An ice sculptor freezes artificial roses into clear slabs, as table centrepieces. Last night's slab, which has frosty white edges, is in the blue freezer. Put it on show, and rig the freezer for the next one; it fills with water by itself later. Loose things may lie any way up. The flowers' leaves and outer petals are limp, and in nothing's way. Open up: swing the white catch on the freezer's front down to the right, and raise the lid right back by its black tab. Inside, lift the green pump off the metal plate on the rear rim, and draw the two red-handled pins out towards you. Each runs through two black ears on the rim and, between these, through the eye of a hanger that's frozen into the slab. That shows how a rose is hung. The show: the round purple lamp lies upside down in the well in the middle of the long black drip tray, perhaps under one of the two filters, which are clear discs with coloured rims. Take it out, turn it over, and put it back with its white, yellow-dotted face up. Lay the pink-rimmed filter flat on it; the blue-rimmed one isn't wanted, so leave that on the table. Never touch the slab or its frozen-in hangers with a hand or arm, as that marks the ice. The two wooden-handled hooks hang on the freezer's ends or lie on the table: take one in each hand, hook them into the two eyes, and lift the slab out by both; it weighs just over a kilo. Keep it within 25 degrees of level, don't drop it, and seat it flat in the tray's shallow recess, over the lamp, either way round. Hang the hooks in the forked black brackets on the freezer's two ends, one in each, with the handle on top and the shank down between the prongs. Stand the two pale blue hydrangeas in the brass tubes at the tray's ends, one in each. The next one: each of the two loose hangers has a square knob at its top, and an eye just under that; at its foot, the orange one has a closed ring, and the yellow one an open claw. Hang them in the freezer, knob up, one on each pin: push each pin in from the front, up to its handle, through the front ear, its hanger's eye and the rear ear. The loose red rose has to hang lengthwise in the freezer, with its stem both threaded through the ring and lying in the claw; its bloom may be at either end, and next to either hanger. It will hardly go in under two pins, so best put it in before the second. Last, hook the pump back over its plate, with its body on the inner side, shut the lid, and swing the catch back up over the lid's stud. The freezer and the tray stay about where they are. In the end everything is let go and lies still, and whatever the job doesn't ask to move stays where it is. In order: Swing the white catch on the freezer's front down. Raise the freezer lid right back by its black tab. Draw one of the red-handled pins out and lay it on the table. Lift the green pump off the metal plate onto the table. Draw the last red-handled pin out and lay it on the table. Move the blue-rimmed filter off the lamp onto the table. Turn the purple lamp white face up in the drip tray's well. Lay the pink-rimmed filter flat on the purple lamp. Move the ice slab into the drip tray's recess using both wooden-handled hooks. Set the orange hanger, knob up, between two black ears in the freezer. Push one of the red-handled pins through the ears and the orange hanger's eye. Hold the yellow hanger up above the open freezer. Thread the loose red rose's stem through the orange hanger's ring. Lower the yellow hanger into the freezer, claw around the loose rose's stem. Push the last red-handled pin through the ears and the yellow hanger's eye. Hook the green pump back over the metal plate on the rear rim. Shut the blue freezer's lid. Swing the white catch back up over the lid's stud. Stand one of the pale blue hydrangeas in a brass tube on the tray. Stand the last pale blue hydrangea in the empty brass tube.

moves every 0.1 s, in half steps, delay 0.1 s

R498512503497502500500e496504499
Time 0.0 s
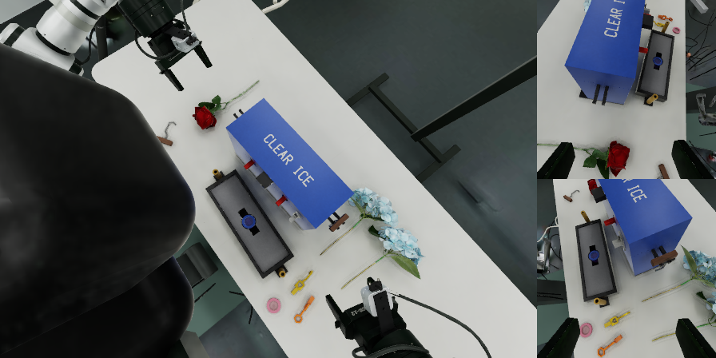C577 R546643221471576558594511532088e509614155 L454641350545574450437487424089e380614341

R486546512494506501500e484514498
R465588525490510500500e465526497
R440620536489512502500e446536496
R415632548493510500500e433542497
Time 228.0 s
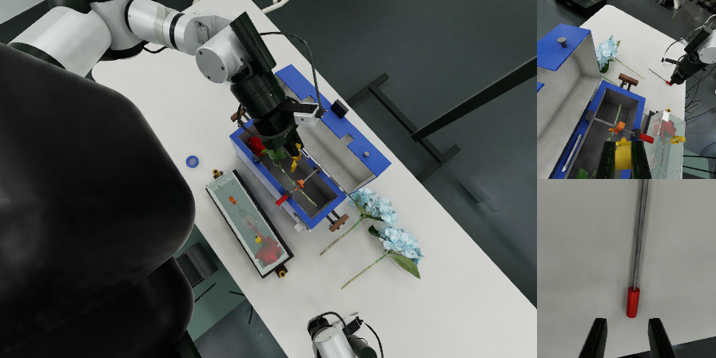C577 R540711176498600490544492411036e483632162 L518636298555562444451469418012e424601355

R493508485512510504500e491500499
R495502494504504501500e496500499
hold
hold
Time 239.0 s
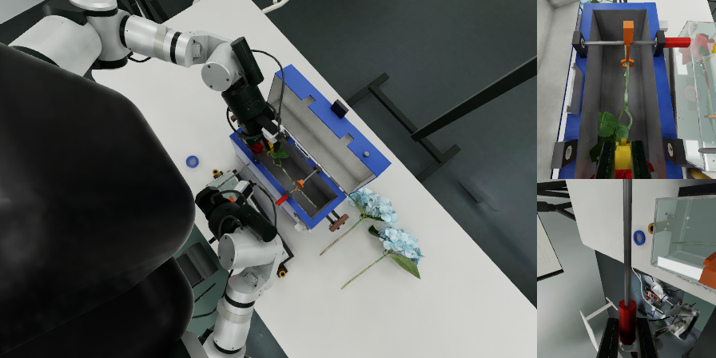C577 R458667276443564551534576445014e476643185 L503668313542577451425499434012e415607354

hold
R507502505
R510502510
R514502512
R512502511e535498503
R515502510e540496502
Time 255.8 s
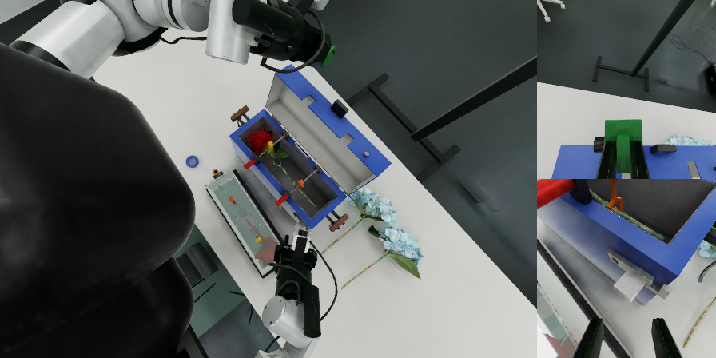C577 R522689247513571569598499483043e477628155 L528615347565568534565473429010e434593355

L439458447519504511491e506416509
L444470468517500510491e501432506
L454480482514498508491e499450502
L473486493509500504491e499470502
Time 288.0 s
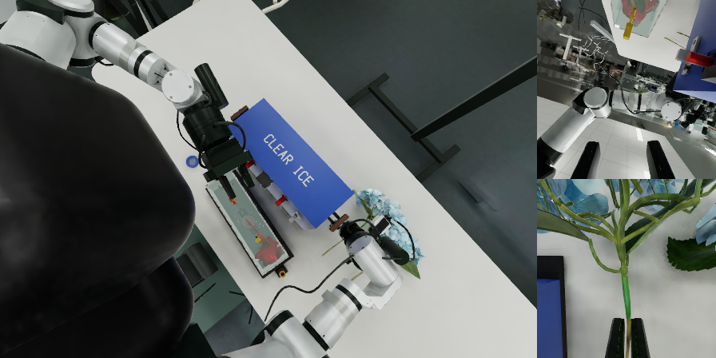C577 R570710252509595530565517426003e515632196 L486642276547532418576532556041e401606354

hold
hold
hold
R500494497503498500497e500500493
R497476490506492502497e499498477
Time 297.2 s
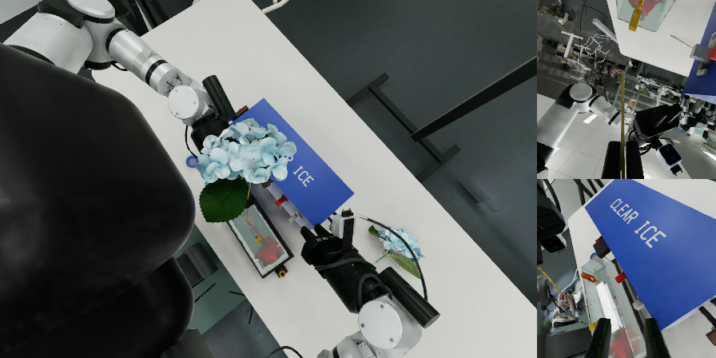C577 R538657247466573559591542501029e510627171 L491642268545532417576535555003e409608353

R566508456479518495500e523478495
R514500490
hold
hold
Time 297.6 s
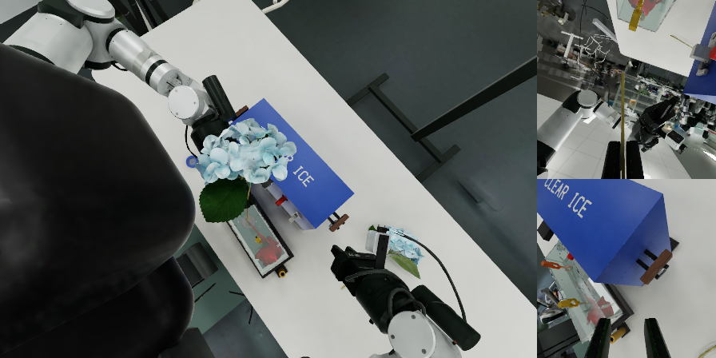C577 R546658241472579554591539490029e515623170 L491642268545532417576535555003e409608353

hold
R509514501496506502500e502500504
R530546499487522505500e506502509
R555590495474538506500e512502518
R570626481463550503500e516504526
R578648459454556499500e517504532
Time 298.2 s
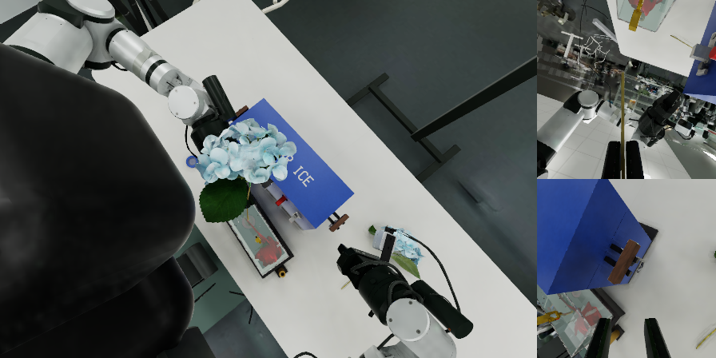C577 R557674239483587545584537461029e517623173 L491642268545532417576535555003e409608353

R577652437450554494500e517502534
R571638420450546487500e517502534
R561612413456536483500e514500529
R548580426466524483500e511500523
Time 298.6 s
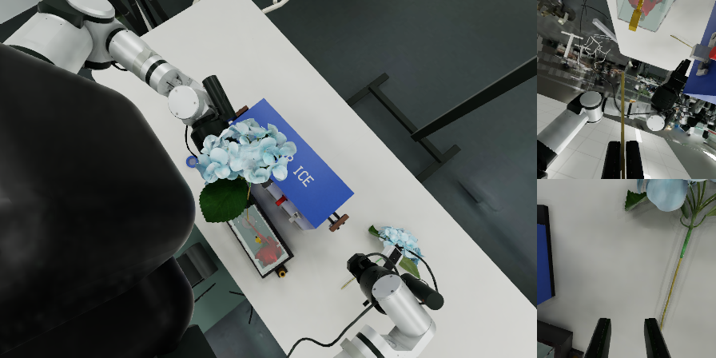C577 R572702223502599515565510425029e519623178 L491642268545532417576535555003e409608353

R529546452478514489500e507500515
R510518483491504496500e504500508
hold
hold
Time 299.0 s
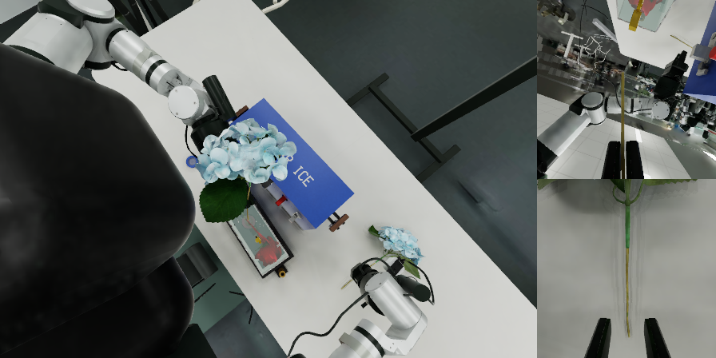C577 R575708217507600505561500421029e521623181 L491642268545532417576535555003e409608353

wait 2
R504510505
R509522509
R505518506
R505516506
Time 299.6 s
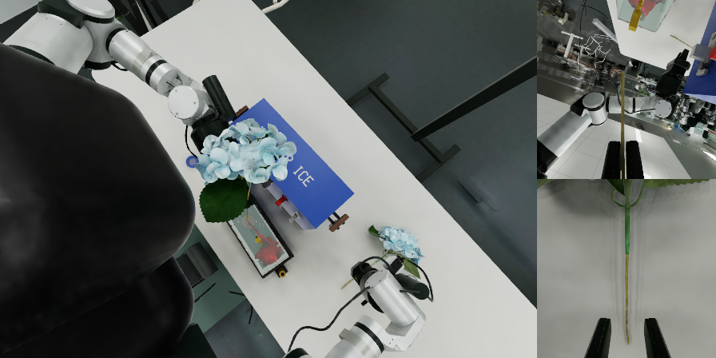C577 R577710218508600505561500421029e521624184 L491642268545532417576535555003e409608353

R507522505500498500500
R504526508
R504526508
R503526507
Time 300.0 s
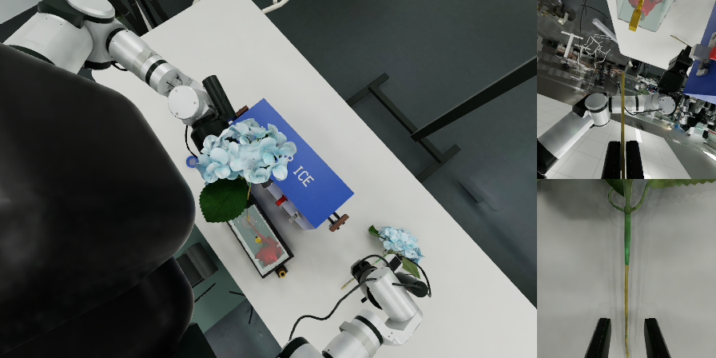C577 R578714218508600505562499421029e522624188 L491642268545532417576535555003e409608353

R499524504
R498522503
R499522502
R499514502
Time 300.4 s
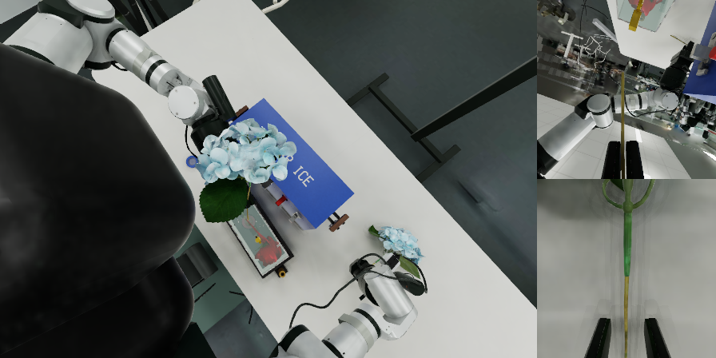C577 R578719219508600505562499422029e523625193 L491642268545532417576535555003e409608353

R498504503500498500471
R499500502500498500471
R498502499500500500484
R498502496
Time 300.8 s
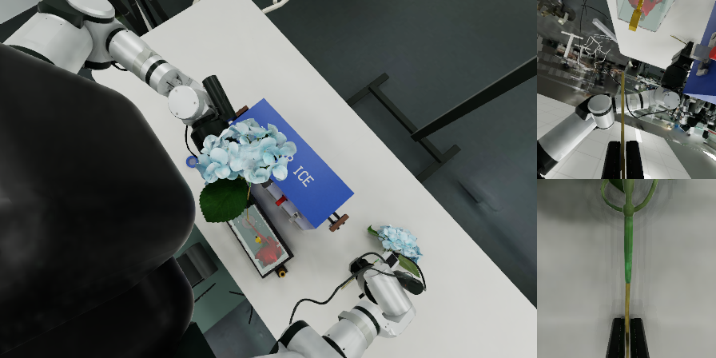C577 R578720219508600506562499422003e523625195 L491642268545532417576535555003e409608353

hold
R497502498
R498490496
R498478496
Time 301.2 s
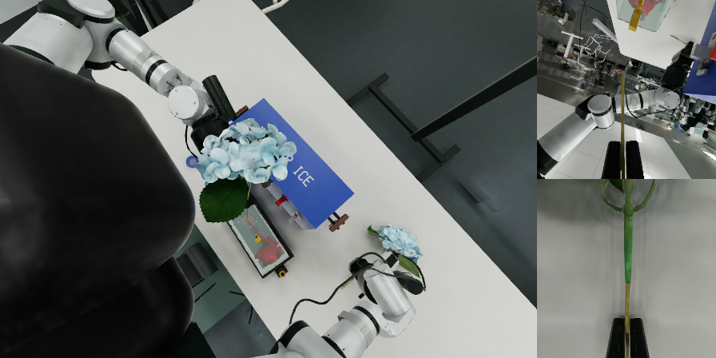C577 R578719220508600506562500422003e523625194 L491642268545532417576535555003e409608353

R500484493
R500484493
R499478494
R502484494
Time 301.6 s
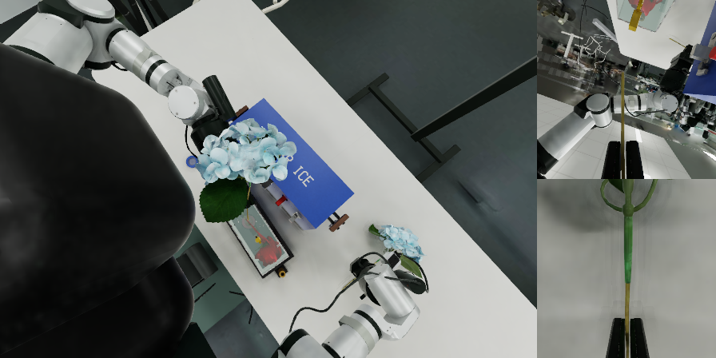C577 R578715220508600506562500422003e523624190 L491642268545532417576535555003e409608353

R500484493
R497476493
R500482493
R500496493
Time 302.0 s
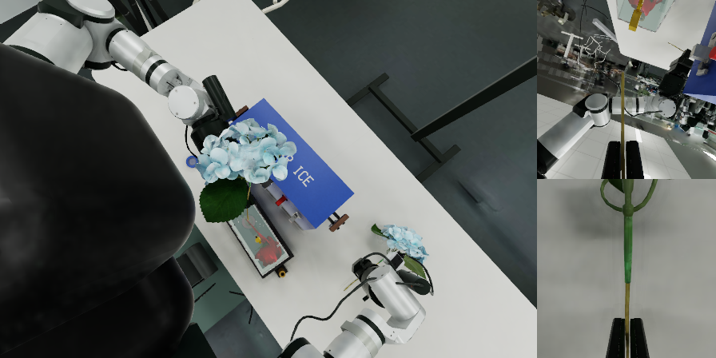C577 R578711220508599506562499422003e522624187 L491642268545532417576535555003e409608353

R498502496
R498502496
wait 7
R491492499505498496498 L495504507502496501498
R481486499512498494498 L488510514505492503498
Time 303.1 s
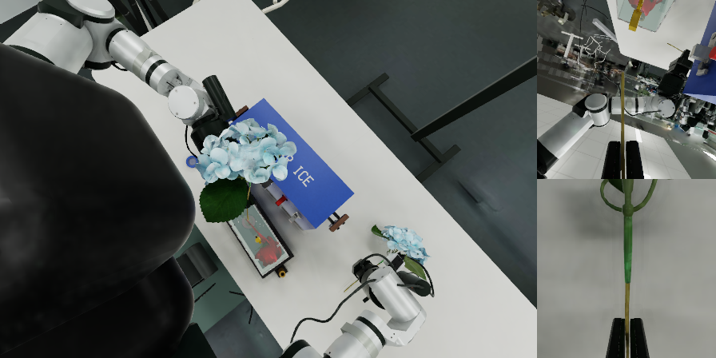C577 R578711220508599506562500422003e522624185 L491642268546532417576535555003e409607354

R477486494513500492498 L484512516505490503498
R476486493511500491498 L485512514506490502498
R476484495511498491498 L482512514508490503498
R476484493513498492498 L482512514508492503498
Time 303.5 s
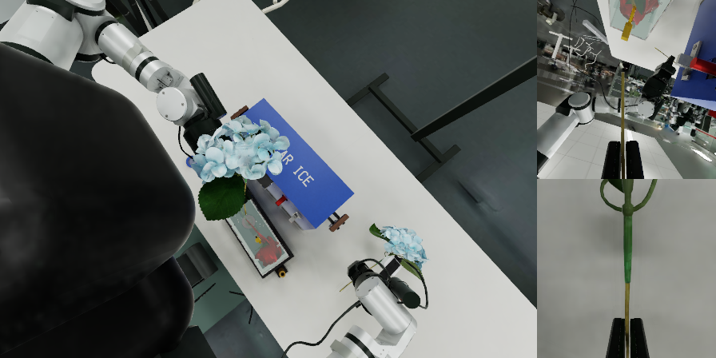C577 R574707220514598516563503423003e516624175 L488644271551536422570534562003e406603355

R483490493509500494498 L489508509503494502498
R483490493509500494498 L489508509503494502498
R481486499511500491498 L485508514506492502498
R476484495511500491498 L484510516508490503498
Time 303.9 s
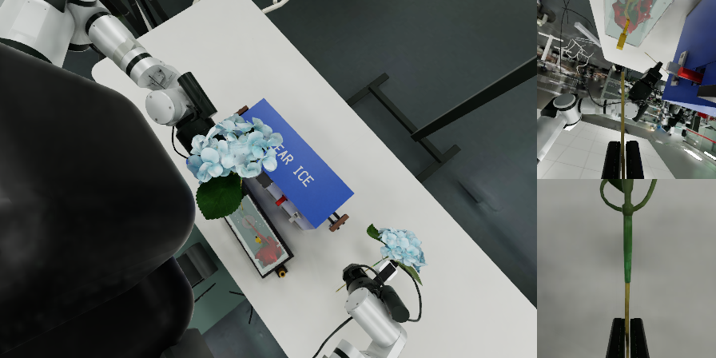C577 R570704220519595524564506423003e511624168 L486646274555540427566533567003e405598357

R481490496508500496498 L489508509504494501498
R482490494509500494498 L487508508506494502498
R480484498511498491498 L485510514505490503498
R475484494511498491498 L487510518506488502498
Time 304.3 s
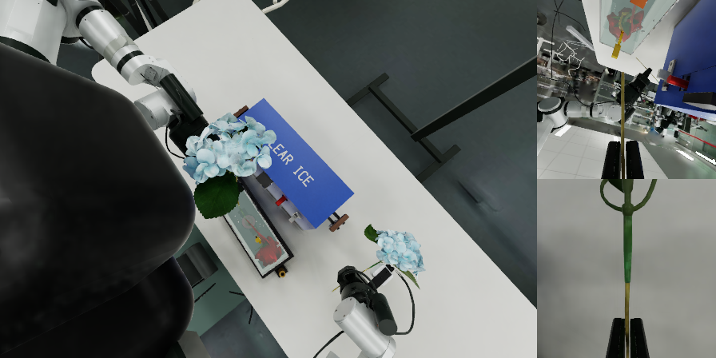C577 R566702219524592531565509424003e505623162 L483647277558544431562531572003e402596358

R483490496509500494498 L491508513504492501498
R482490497509500494498 L490506510504492501498
R477484501513498492498 L486508512505492503498
R472484498513498492498 L485510514505490503498
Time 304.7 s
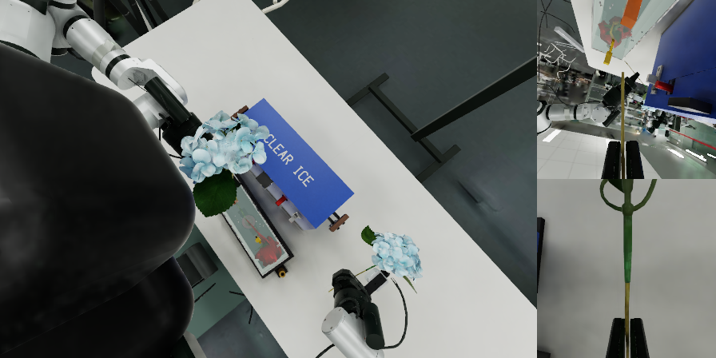C577 R563699219529588538566511426003e499622157 L481649280562547437557529577003e393599355

R481492496508500496498 L492506511503492502498
R481490499509500494498 L490506510503492502498
R479484502513500492498 L488508514506492502498
R472484498513500492498 L484512516506490502498
